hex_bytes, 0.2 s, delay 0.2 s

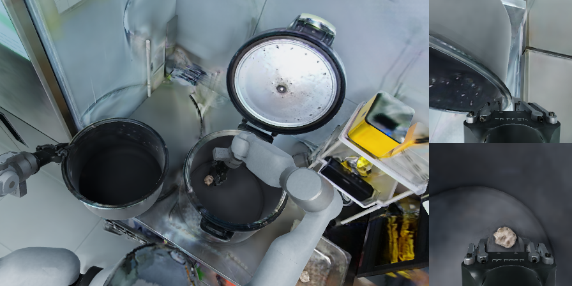R 199 1112 483, -25 97 -3, -13 0 99, 55. L -344 974 512, 32 61 72, -94 12 32, 18. Camera 1196, 16 85 51, 98 -19 0

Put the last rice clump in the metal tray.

7F380980C8157E380180E800800800800800800FFF
